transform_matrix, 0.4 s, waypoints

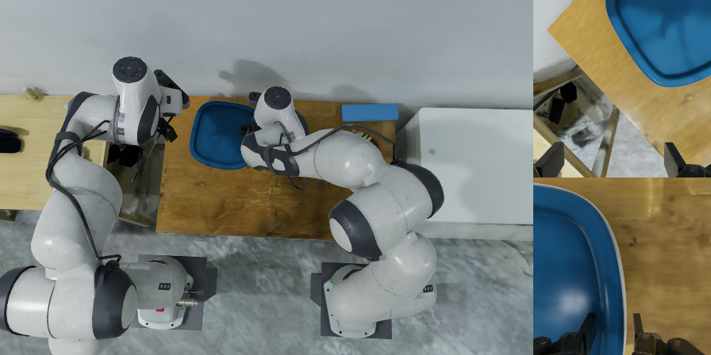R 469 21 86, 0 14 -99, -2 -99 -14, 36. L 438 306 256, -3 8 -100, -66 -75 -4, 88. Camera 69 -19 1358, 21 0 -98, 4 -100 0
right matrix: 1.000 -0.022 -0.001 0.469 -0.021 -0.990 0.142 0.021 -0.004 -0.142 -0.990 0.086; gripper: 0.036
left matrix: 0.749 -0.662 -0.029 0.438 -0.659 -0.748 0.080 0.306 -0.075 -0.041 -0.996 0.256; gripper: 0.088

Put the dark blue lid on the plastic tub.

right matrix: 1.000 -0.029 -0.001 0.470 -0.029 -0.990 0.139 0.029 -0.005 -0.139 -0.990 0.150; gripper: 0.078
left matrix: 0.749 -0.662 -0.029 0.438 -0.658 -0.749 0.080 0.306 -0.074 -0.041 -0.996 0.256
